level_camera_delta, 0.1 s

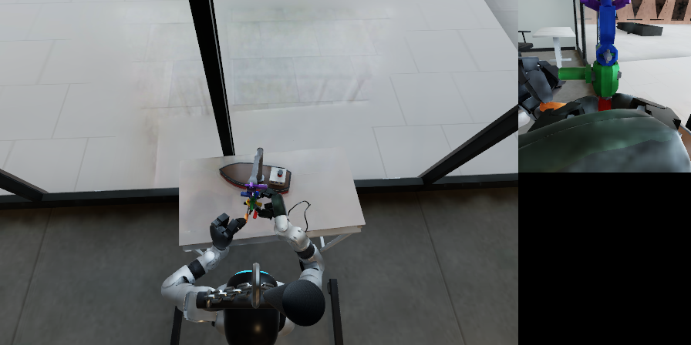R -8 872 293, -96 12 23, 23 -2 97, 12, tips -28 77 130, -23 90 127, -57 44 58. L -44 885 229, 83 3 56, 0 -100 5, 10, tips 21 70 119, 21 82 123, 50 34 46. Camera 1100, 1 91 42, 100 -1 0

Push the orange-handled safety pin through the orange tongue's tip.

R500500500500500500488t500500500i500500500 L500495499503500498490t500500500i500500500
